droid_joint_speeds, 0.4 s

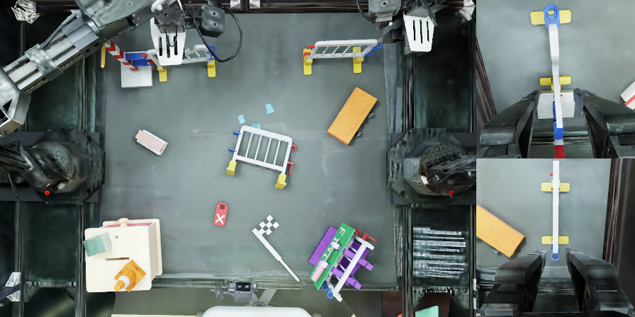R joints -69 -7 21 17 71 -75, 288 -294 177, 0 29 -96, 100 4 1, 21. L joints 40 14 -4 0 79 35, 274 154 146, 0 1 -100, -100 -7 0, 35. Camera 8 -8 853, 2 3 -100, 0 -100 -3

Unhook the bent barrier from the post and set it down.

[0.00, 0.00, 0.00, 0.00, 0.00, 0.00, 0.65, 0.01, 0.02, 0.02, 0.02, -0.02, -0.01, 0.42]
